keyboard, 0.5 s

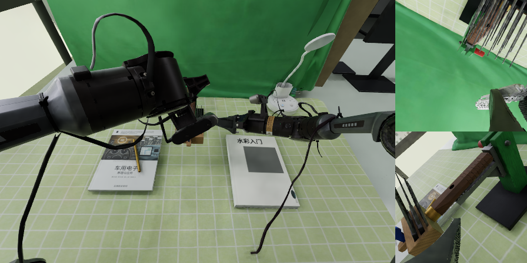R 110 406 423, -85 31 44, 53 52 67, 99. L -34 262 348, 3 64 77, -89 37 -27, 22. Camera 515, 3 74 67, 100 -4 0

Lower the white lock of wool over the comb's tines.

L> d13 f14 s10 i1 e10 j13 x22
